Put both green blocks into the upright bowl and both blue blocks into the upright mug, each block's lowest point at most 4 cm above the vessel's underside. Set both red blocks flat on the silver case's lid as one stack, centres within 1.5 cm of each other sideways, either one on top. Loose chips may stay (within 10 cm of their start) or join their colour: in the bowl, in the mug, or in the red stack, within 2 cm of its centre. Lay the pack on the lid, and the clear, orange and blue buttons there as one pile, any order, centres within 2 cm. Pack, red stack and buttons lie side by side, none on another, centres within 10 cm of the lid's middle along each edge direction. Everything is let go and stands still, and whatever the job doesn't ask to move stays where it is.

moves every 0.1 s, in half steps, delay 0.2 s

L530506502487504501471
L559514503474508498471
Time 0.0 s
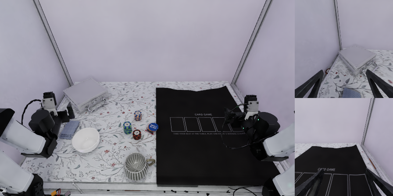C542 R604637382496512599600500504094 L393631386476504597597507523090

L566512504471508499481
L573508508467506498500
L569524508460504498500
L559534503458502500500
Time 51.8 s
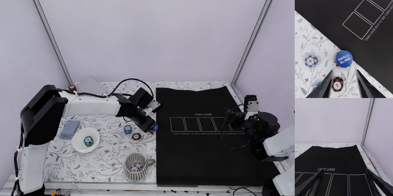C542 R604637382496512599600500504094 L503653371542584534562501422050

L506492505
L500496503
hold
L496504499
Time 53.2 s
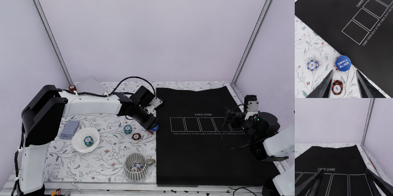C542 R604637382496512599600500504094 L505652372543583536562501422064

L498546520501500498506
L499534519
L499528512
L500526507
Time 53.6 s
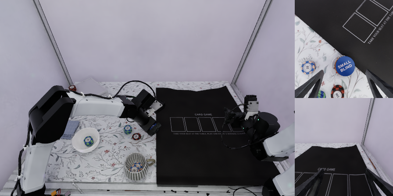C542 R604637382496512599600500504094 L505659374541584535563502422094

L498528506
L496526505
L496526505
L495526504
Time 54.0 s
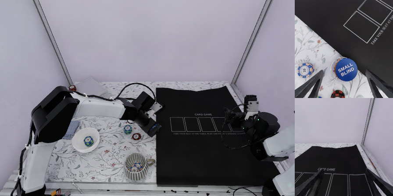C542 R604637382496512599600500504094 L505662375542584536563502422094

L495520504
L495516504
L495510504
L495508504
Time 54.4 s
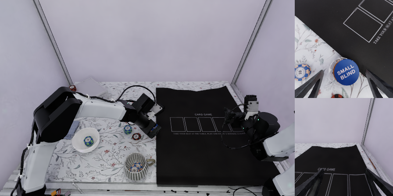C542 R604637382496512599600500504094 L505664375542583536563502422094

L495508504
L493508503
L494508501
L497504500
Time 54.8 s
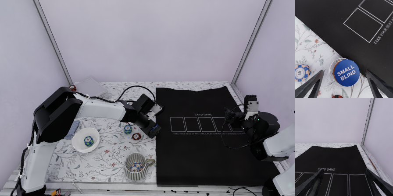C542 R604637382496512599600500504094 L505664375542583536563502422094

hold
L503498500
hold
hold
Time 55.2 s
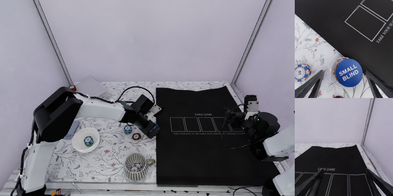C542 R604637382496512599600500504094 L505665375542583536562502422094

hold
hold
L498500499500500500460
L500500500500500500460
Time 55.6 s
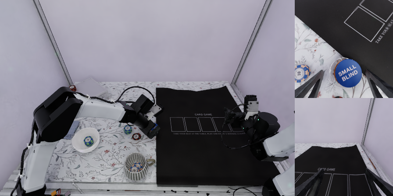C542 R604637382496512599600500504094 L505665375543583536562502422094

L500500500500500500467
L500498500500500500488
L500498500500500500488
L500498500500500500489
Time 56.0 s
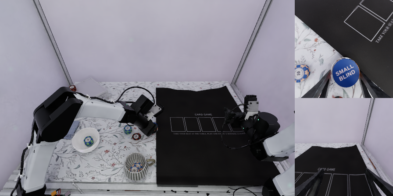C542 R604637382496512599600500504094 L505665375543583536562502422059

L500478500
L500458500
L491440509500498500490
L481422516500496500490
L460418535501490498490
L445414552504484495490
L455420549506486495490
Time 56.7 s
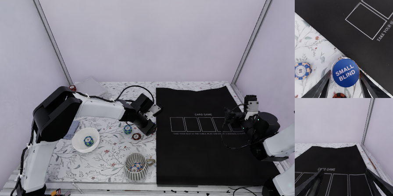C542 R604637382496512599600500504094 L500663377539585535564502424059

L454428550507484493490
L450434548506486495490
L444436553506484495490
L455438542506488495490
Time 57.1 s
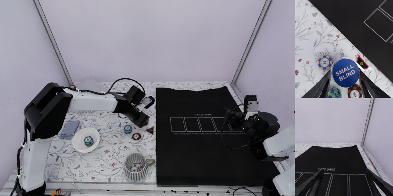C542 R604637382496512599600500504094 L492660384536585538570502429059

L449436547506484495490
L448436549506484495490
L440434555506482495490
L458434544506488495490
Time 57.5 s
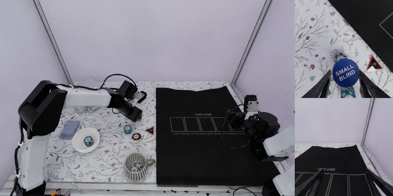C542 R604637382496512599600500504094 L483658391533585541576502435059

L452430552509486494490
L451428554509486494490
L443426558509484494490
L459430547509488494490
